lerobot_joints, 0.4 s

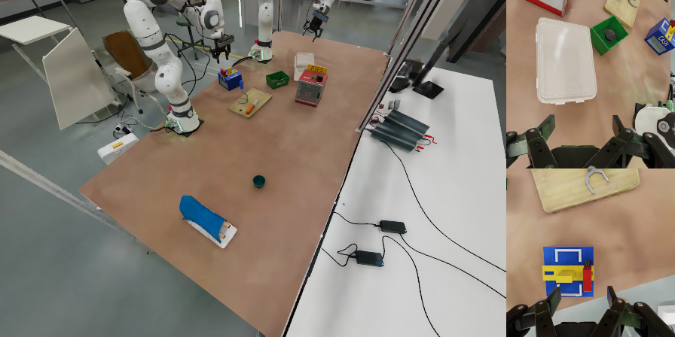R joints 33 -8 61 -136 10 133 106, -43 -31 202, 0 0 -100, -32 -95 0, 73. L joints 24 -10 -6 -140 -21 105 100, 358 561 213, -24 -45 -86, -89 -25 38, 87. Camera 882 -1151 891, -31 49 -81, 86 51 -2
{"right_j1.pos": 32.7, "right_j2.pos": -8.1, "right_j3.pos": 61.4, "right_j4.pos": -135.5, "right_j5.pos": 10.4, "right_j6.pos": 132.5, "right_j7.pos": 106.1, "right_grip.pos": 83, "left_j1.pos": 24.2, "left_j2.pos": -10.3, "left_j3.pos": -6.0, "left_j4.pos": -140.4, "left_j5.pos": -20.6, "left_j6.pos": 105.4, "left_j7.pos": 100.1, "left_grip.pos": 100}

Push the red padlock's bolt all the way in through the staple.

{"right_j1.pos": 32.6, "right_j2.pos": -8.4, "right_j3.pos": 61.0, "right_j4.pos": -136.1, "right_j5.pos": 11.0, "right_j6.pos": 132.7, "right_j7.pos": 105.5, "right_grip.pos": 100, "left_j1.pos": 24.2, "left_j2.pos": -10.3, "left_j3.pos": -6.0, "left_j4.pos": -140.4, "left_j5.pos": -20.6, "left_j6.pos": 105.4, "left_j7.pos": 100.1, "left_grip.pos": 100}
